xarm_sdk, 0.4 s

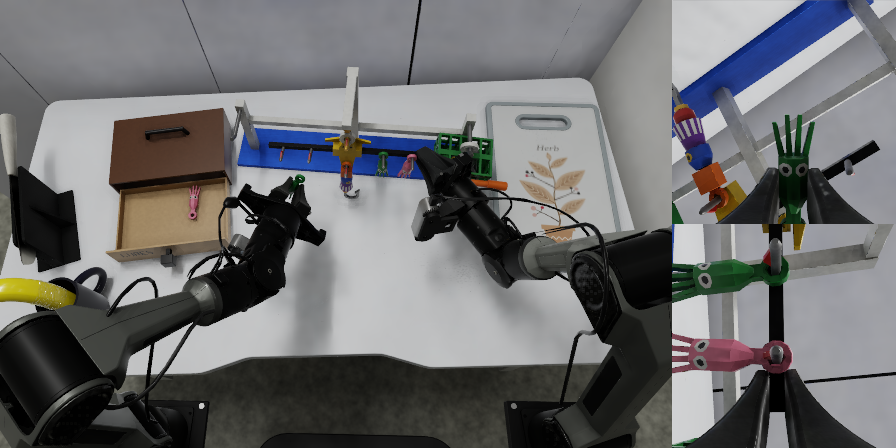R 418 -120 157, 83 55 -7, 14 -8 99, 8. L 364 98 156, 88 -12 -45, 35 80 48, 15. Camera 3 -5 844, 40 4 -92, 0 -100 -4
right.set_servo_cartesian([417.8, -119.7, 156.8, 94.1, -8.4, 123.1])
right.set_gripper_position(65)
left.set_servo_cartesian([363.9, 97.7, 155.5, 133.0, 48.6, 117.5])
left.set_gripper_position(126)

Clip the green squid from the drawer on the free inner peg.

right.set_servo_cartesian([417.8, -119.7, 156.5, 94.1, -8.4, 123.2])
right.set_gripper_position(0)
left.set_servo_cartesian([378.3, 84.9, 150.4, 135.3, 54.0, 126.3])
left.set_gripper_position(0)
